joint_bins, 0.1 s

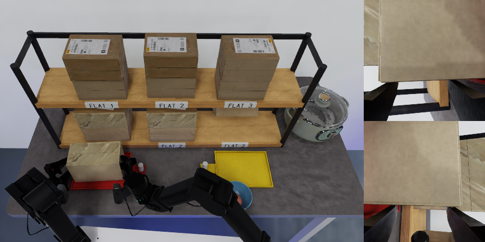R joints 69 127 72 43 35 -77, 302 194 93, 81 54 -22, 25 2 97, 66. L joints 54 92 13 63 72 104, 286 405 94, 93 -34 -15, -16 0 -99, 65. Camera -246 -16 1084, 61 -1 -79, 2 -100 2

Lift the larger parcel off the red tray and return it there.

128 128 128 127 131 129 186 128 128 128 129 124 128 185
